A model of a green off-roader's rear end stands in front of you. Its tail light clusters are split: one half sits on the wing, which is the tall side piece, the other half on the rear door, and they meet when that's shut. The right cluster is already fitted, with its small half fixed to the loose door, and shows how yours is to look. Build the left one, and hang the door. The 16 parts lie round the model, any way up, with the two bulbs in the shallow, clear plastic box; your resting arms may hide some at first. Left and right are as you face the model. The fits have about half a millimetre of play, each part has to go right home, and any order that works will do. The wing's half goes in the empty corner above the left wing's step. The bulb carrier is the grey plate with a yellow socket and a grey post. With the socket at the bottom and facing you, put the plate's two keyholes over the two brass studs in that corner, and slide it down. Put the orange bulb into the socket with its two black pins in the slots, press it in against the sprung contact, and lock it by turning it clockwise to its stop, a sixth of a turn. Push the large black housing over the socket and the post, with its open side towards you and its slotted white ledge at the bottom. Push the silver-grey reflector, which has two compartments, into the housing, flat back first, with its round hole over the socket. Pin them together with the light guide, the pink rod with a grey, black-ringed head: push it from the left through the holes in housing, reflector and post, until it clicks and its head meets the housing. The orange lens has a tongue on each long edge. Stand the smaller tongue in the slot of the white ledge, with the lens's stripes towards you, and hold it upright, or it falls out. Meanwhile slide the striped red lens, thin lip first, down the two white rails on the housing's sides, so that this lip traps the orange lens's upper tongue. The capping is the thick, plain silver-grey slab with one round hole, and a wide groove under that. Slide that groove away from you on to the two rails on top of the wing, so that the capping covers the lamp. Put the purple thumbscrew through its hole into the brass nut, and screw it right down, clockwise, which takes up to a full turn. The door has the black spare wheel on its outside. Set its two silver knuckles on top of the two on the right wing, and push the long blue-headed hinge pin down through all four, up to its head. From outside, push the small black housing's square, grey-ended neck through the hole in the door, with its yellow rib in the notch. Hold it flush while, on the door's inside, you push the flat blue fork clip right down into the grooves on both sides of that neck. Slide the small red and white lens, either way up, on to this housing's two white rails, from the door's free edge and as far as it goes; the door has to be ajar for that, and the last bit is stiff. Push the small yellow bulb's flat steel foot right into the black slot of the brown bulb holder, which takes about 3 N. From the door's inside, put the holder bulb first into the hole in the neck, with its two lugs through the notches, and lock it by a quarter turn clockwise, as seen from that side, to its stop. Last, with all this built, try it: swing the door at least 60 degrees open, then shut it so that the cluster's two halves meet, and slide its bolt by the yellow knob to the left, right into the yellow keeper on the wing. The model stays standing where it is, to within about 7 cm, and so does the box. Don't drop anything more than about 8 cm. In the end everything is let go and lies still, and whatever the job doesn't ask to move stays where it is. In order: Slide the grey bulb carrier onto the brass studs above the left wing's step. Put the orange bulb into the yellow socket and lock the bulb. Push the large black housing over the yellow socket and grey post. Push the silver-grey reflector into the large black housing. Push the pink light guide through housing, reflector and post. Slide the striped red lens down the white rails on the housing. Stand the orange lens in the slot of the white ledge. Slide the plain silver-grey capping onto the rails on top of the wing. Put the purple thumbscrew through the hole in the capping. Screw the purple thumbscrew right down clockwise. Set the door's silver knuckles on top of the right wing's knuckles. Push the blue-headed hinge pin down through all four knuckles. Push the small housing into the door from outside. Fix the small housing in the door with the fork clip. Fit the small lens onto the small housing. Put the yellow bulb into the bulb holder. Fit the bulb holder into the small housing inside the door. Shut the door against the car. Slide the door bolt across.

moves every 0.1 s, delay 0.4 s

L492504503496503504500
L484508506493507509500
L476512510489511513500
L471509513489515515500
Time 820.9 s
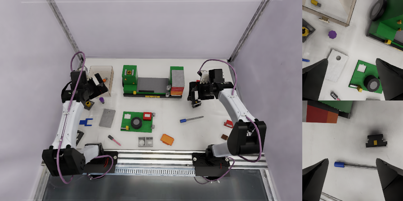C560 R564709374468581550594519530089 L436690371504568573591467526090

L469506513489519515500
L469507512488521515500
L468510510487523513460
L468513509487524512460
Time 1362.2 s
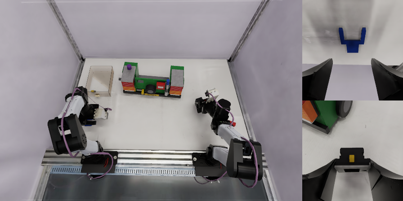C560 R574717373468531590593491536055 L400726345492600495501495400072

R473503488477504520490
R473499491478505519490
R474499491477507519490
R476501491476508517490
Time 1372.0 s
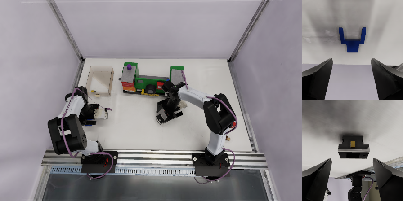C560 R517730352481598489556502417078 L400726345492600495501495400072

hold
hold
hold
R501501499
L499500499
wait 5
L499509500
L498517500
L499523499
L499526497
L500524498
L499521499
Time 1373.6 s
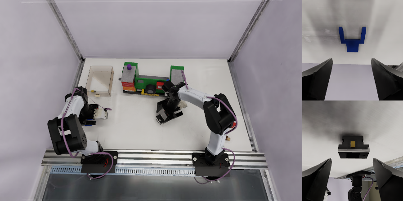C560 R517730352481598489556502417078 L400726345492600496502496400072

L500516499
L500516497
L501517496
L501519495497500499500
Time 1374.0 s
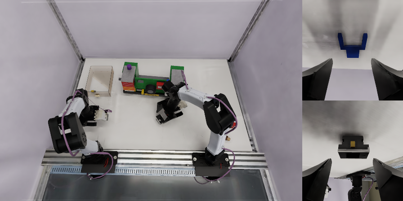C560 R517730352481598489556502417078 L399731346492600497502497400072

L501520494497500499500
L501516495497500499500
L501513495497500499500
L502510496497500499500
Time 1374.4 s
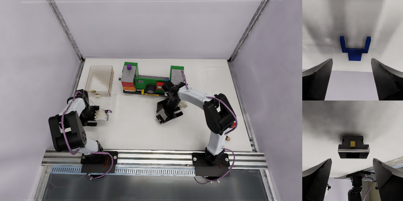C560 R517730352481598489556502417078 L399733346491600498502498400072

L502509495497500499500
L502509494497500499500
L502509494496500499500
L502508494497500499500
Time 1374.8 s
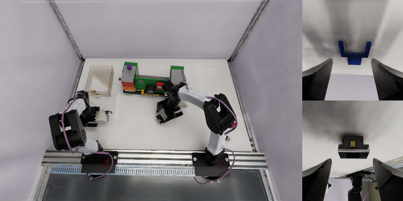C560 R517730352481598489556502417078 L399735346491600498502498400072

L502506496
L501502497
hold
hold
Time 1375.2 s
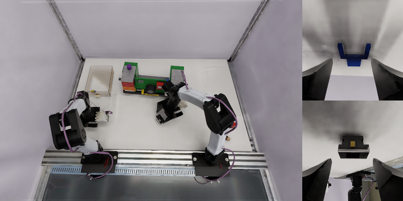C560 R517730352481598489556502417078 L399737345492600496502496400072

hold
L500500500500500500460
L500499501500500500460
L500500501500500500460
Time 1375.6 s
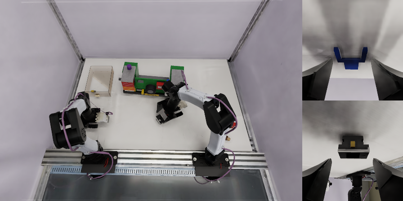C560 R517730352481598489556502417078 L399737345492600495502495400072

L500500501500500500460
L500499501500500500460
L500500501500500500460
hold
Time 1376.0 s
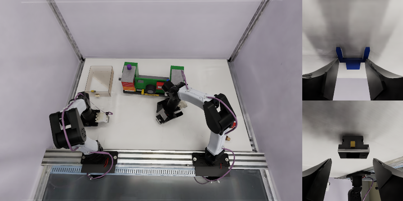C560 R517730352481598489556502417078 L399737345492600495502495400049

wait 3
L502494501
L504488502500502500490
L512481502498504503490
L518475504498505505490
L529472503498508509490
L533472498497508511490
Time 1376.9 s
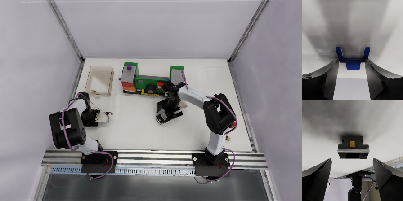C560 R517730352481598489556502417078 L399737344492600495502495400049

L536474493498508515490
L537476491499508517490
L523480491501504514490
L522479492504504515490
